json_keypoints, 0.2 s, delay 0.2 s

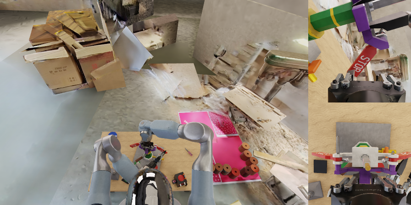R 462 23 563, -5 0 -100, -21 -98 1, 26. L 463 -110 526, 74 -64 -18, -3 -30 95, 43. Camera -59 1 1676, 68 -3 -74, -1 -100 2
{"right": {"points": [468.0, 22.8, 682.8, 467.0, 45.7, 562.8, 457.3, 0.9, 563.1]}, "left": {"points": [373.5, -33.1, 548.1, 462.0, -119.6, 556.1, 463.7, -100.7, 496.2]}}

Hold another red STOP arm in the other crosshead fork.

{"right": {"points": [468.8, 23.0, 683.7, 469.7, 53.3, 563.7, 456.7, -6.2, 564.0]}, "left": {"points": [373.8, -32.1, 547.6, 462.7, -119.2, 558.4, 464.3, -98.1, 492.3]}}
